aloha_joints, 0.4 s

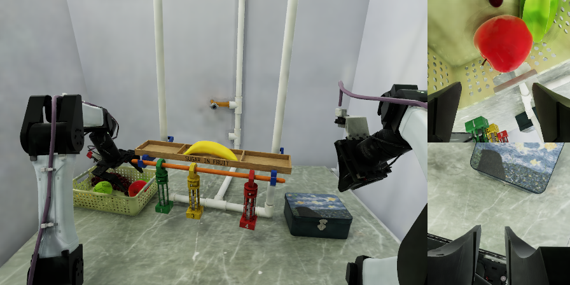R joints -21 48 65 -71 -24 -29, 181 -316 233, 65 19 -74, 29 -96 1, 25. L joints 9 114 94 -58 14 -54, 413 310 108, 26 -21 -94, 84 -43 33, 82. Camera -321 -11 520, 94 3 -35, 3 -100 0
[0.152, 1.985, 1.645, -1.014, 0.249, -0.938, 0.92, -0.363, 0.838, 1.127, -1.245, -0.420, -0.513, 0.28]

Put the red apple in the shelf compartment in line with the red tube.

[0.150, 2.006, 1.662, -0.998, 0.250, -0.941, 1.00, -0.363, 0.838, 1.127, -1.245, -0.420, -0.513, 0.29]
